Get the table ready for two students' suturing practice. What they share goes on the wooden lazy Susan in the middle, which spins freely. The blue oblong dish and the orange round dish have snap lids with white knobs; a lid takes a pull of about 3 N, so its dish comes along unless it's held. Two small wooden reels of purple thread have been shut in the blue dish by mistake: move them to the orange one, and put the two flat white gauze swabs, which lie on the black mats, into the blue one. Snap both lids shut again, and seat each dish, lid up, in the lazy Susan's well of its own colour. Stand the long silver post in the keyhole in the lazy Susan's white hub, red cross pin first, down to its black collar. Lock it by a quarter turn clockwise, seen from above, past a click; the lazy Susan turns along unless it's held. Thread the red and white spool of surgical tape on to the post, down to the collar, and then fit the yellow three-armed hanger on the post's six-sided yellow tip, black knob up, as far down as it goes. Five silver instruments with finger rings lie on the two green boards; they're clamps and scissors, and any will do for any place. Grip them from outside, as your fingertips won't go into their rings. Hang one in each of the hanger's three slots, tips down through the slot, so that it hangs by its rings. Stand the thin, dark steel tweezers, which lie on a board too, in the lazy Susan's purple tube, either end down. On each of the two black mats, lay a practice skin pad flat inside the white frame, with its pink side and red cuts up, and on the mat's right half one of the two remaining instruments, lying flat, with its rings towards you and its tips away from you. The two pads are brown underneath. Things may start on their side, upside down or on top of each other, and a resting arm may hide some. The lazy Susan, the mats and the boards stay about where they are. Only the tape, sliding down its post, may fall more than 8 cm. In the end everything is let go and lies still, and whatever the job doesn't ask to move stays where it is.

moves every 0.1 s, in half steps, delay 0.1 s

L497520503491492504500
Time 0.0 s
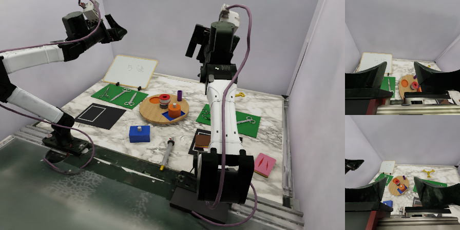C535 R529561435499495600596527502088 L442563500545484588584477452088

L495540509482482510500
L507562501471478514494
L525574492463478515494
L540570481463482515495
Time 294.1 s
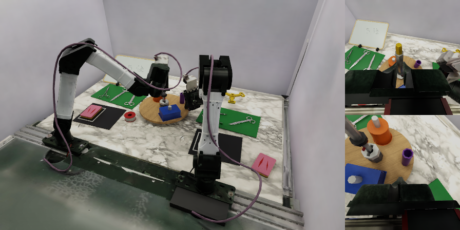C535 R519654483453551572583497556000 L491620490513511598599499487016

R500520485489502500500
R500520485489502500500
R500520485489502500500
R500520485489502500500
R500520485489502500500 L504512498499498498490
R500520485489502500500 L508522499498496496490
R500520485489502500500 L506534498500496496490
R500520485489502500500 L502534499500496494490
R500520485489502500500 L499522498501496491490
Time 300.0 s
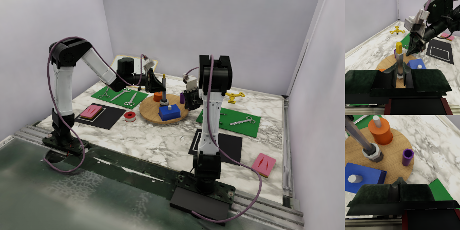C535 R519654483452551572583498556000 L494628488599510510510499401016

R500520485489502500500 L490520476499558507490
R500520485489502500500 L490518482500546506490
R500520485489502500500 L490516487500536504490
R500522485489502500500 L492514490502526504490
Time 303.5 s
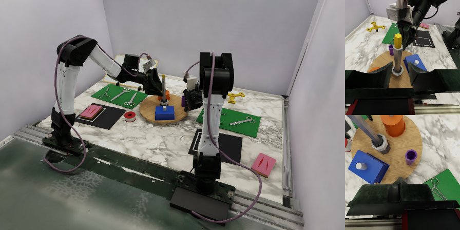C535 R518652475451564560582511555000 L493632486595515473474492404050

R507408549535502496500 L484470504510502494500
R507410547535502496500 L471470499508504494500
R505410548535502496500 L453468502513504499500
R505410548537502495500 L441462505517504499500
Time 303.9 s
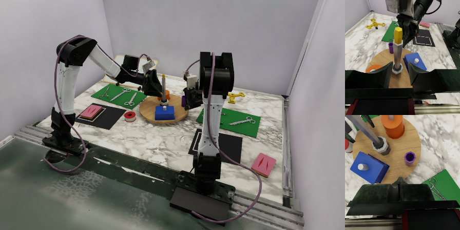C535 R518651475451564560583511555000 L490634486595517474475490404050

R505410548537502495500 L429462501524500505500
R507410547535502496500 L417472493525498513500
R507412547535502496500 L434480486522498510500
R505424543532502498500 L433496480518498516532
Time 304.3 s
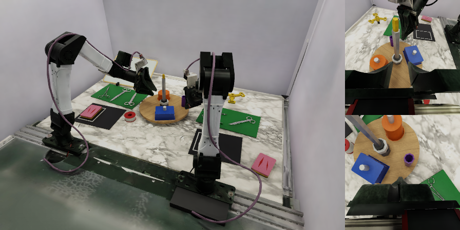C535 R518648476452562562583509555000 L480632487594524478479493402050

R503446538525500498500 L432510472514498522532
R502472525514500498500 L421520466512496528523
R501494513506500500500 L435510473511496521500
R500502504 L434512476516496522500
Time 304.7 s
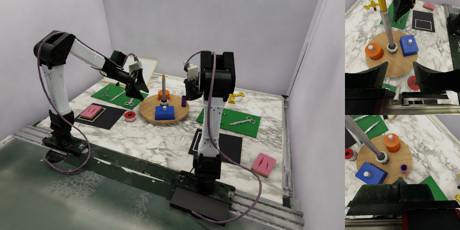C535 R519639481453555569583501556000 L469635482591537481482493402081

R501506502 L432518478518496523500
R499508498 L423524476519496525500
R498510496 L421528477522494526500
R498510496 L422530480521494524500
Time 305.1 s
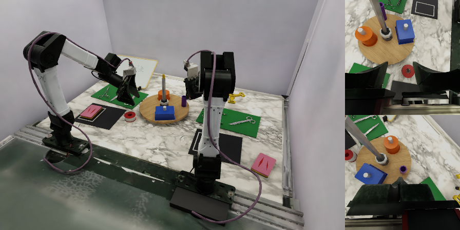C535 R519639482453554570583500556000 L458640477585550485486494401081

R501510497 L435528484521494519500
R501510497 L447532492520494516500
R501510497 L460532497520494511500
R498510496 L474524504520496507500
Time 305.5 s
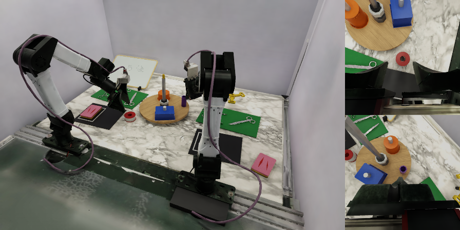C535 R519639482453554570583500556000 L447647472578561490491496400081

R498510496 L488518507516500502500
R498508496 L504508514516502498500
R499506498 L510506513513502495500
R499504498 L511506511511502495500
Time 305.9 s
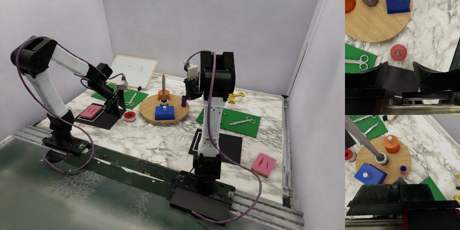C535 R519639482453554570583500556000 L443652469575566492492496400081

R499504498 L511506511508502494500
L513506510508502494500
L514506507507502495500
L516502506507502495500
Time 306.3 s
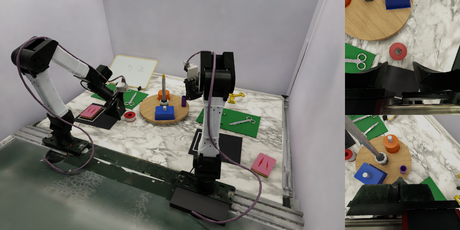C535 R519640482453554570583500556000 L442654469574567492493496400081

L518492512508504492500
L520484516509504490500
L519484514509504490500
L520484516509504490500
L519484514509504490500
L519484514509504490500
L519484514509504490500
L519484514509504490500
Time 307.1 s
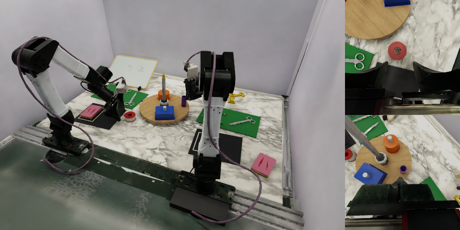C535 R519640482453554570583500556000 L442655469573567492493496400081

L519484514507504491500
L517486510505504491500
L514488507503504492500
L512490504502502495500
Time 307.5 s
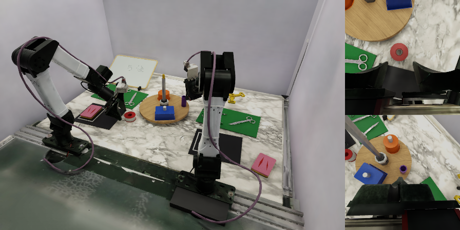C535 R519640482453554570583500556000 L443655470575566494493499400081

L508492503
L505494502
L503496503
L502496504
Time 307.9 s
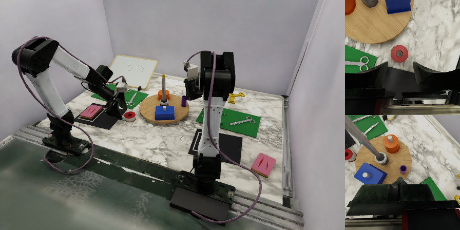C535 R519640482453554570583500556000 L444654470576565493491500400081

L502496504
hold
hold
hold
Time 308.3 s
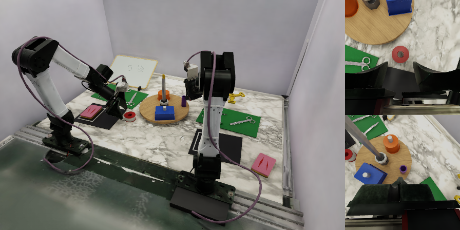C535 R519640482453554570583501556000 L445653470576564494491501400081

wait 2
L508506508502496499500
L518510516506492498500
L527522513504494498500
L528532506
L517536499502496504500
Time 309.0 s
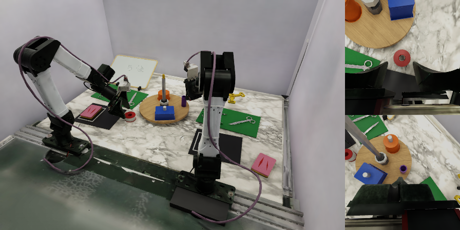C535 R519640481453554570583501556000 L449653471578562494491502400081

L507536497500496506500
L500536494500494506500
L495538489497496508500
L494538485498496510500
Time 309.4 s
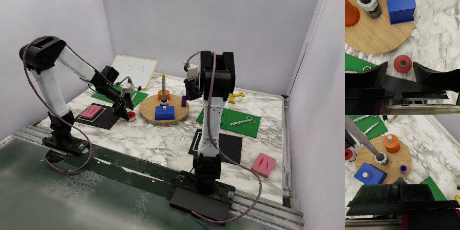C535 R519640481453554570583501556000 L453656471578562494490502400081

L490538487498496510500
L490536487498496510500
L487530490499496507500
L486522493499496507500
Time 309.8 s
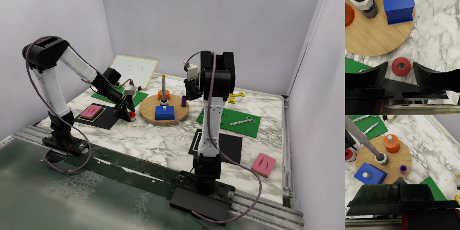C535 R519640481453554570583501556000 L454658470578562492490501401081

L483518496500496506500
L482518494500496506500
L482518494500496506500
L482518494500496506500
L482518494500496506500
L482518494500496506500
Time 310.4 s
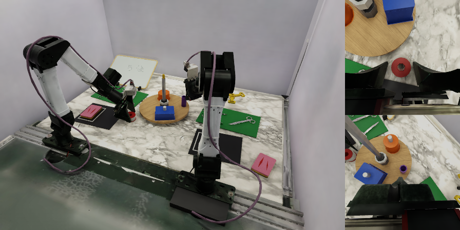C535 R519640481453554570583501556000 L454658470578562492490500401081

L485516495500496506500
L489510500
L495502504
L497500503
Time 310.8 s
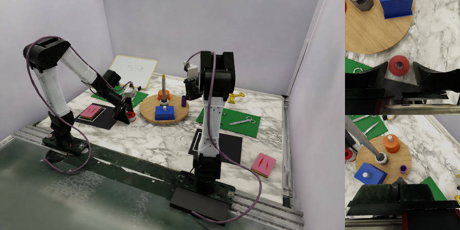C535 R519640481453554570583501556000 L453660469576564493491500400081

hold
hold
L499500503500500500460
L498500501500500500460
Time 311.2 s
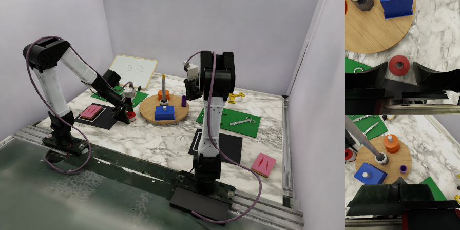C535 R519640481453554570583501556000 L453660469576564493491500400076

L498500501500500500460
L499500498500500500460
L499500498500500500460
L499500498500500500460
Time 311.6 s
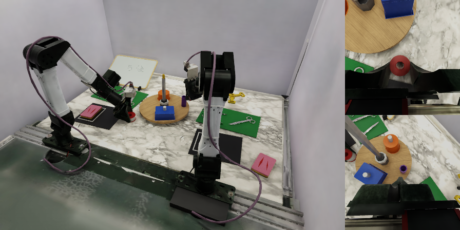C535 R519640481453554570583501556000 L453660469576564494491500400056

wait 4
R513504484491508499500 L490496487492500506490
R526508468485516500500 L482494477485498511490
R547502457480526498540 L480466474482498514490
R563484454480532498540 L485440474481498512490
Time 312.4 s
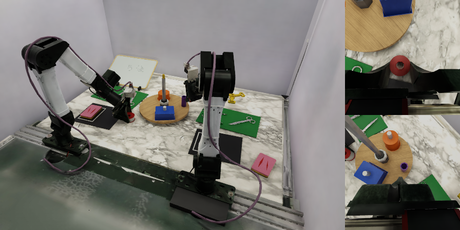C535 R520643479454558567584504554003 L451660468575566492492498400056

R582456472490536496540 L500414489488498507490
R590442486495538493528 L516394506494498502490
R586442494497538493525 L524392510
R565448501500528494515 L520420502
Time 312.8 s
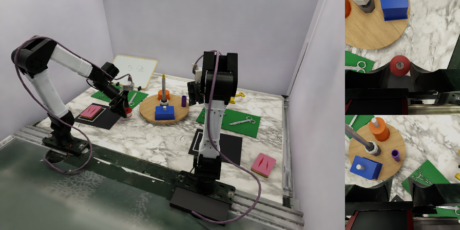C535 R530642473466565568592507539058 L450649467572569492494495400056

R566452512500528494500 L523422497494500500490
R572456518500528494500 L523420497
R584460519500532494500 L531400507
R575468519500528494500 L532404510500502496490
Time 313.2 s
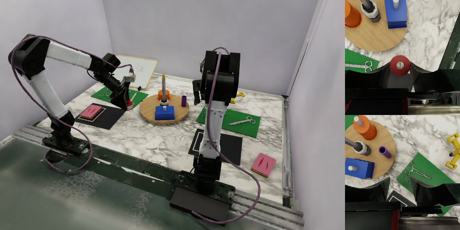C535 R538640473476569569596507526066 L452640468571570491494492400056

R578484520496532495500 L534404510
R582492524491532495500 L534410503
R593492531491536495500 L540402507496500500490
R578486526495530493500 L535424507
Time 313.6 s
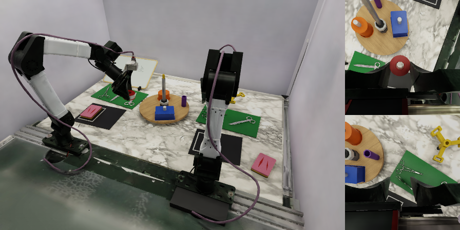C535 R548640475487572568599507513066 L456626470572569492494495400056

R577488529495530493500 L535432507493500503490
R576492531493530494500 L535436505491500504490
R589496543493532494500 L545418509493500503490
R581494533494530496500 L541426509
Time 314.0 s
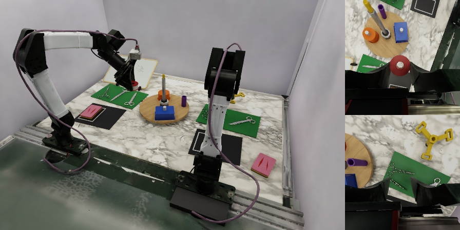C535 R558641478496575566600506499066 L460616473572569492494494400056

R577498533496528495500 L542428508
R573498539496524495500 L546434511496500500490
R578500552497524493500 L557426517
R569498545498522494500 L552436515
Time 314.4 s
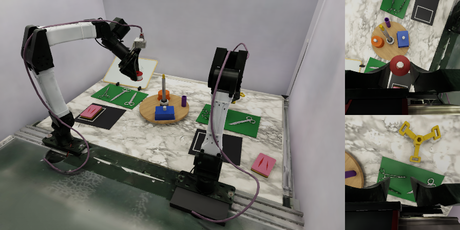C535 R568644484504578562599505487066 L466605476572569492494495400056

R564498538498520494500 L555440518500502496490
R554494536500518494500 L560448520501502493490
R556490546501516493500 L575446529505502491490
R550490538502514495500 L568454524505502491490
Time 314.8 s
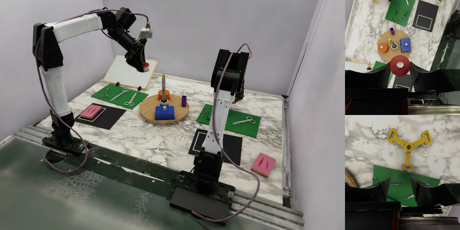C535 R575648490510580559598503480066 L474597480573568493494497400056

R542490528502510495500 L574468528506502489490
R536486520502510495500 L577480529506502489490
R533484523504508494500 L592484538509502485490
R530480524506506493500 L587484537511502485490
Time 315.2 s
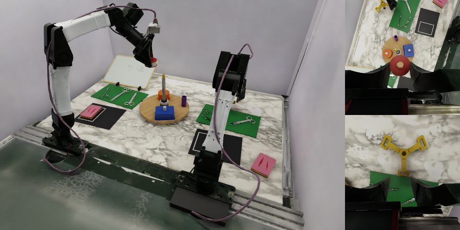C535 R578650493512580558597503477066 L483594484575566494493500400056

R526478520507506495500 L574502528507502486490
R521476513507504495500 L558514519504502490490
R518472512507504495500 L551520513503502492490
R519472514507502495500 L546530511501502493490
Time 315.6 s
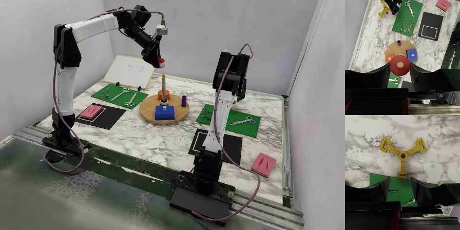C535 R579650495512580558597503476066 L490597487576564495492502400056

R517472515507502495500 L542538506
R517470515508502494500 L536536504498502496490
R516472513507502495500 L531526502
R516472513507502495500 L526518500500502496490
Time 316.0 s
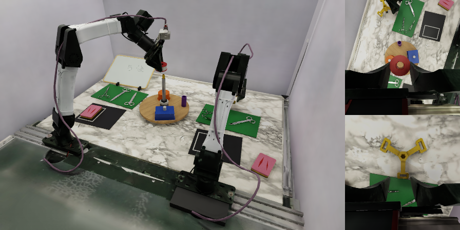C535 R579650495512580559597503476066 L493602488576565495492501400056

R516472513507502495500 L520518496
R516472513507502495500 L517508495
R515474511507502495500 L517504495500502496490
R514482507505502496500 L517498495502502495490
